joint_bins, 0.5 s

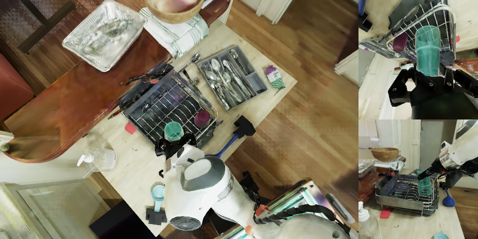R joints 38 4 -16 -136 -84 150 111, 568 170 235, 68 -27 -68, 31 95 -7, 70. Camera 442 217 915, 23 -13 -97, -49 -87 0

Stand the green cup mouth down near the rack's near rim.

136 128 130 121 101 105 173 89
